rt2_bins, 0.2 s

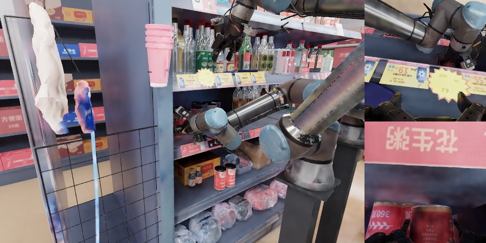R 541 479 393, 92 -6 -40, 6 100 0, 65. L 377 362 723, 49 0 -87, -1 100 -1, 88. Camera -201 1040 702, 75 -60 -27, -63 -78 -1

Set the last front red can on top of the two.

0 119 116 132 129 131 135 185 128 128 128 128 128 128 0
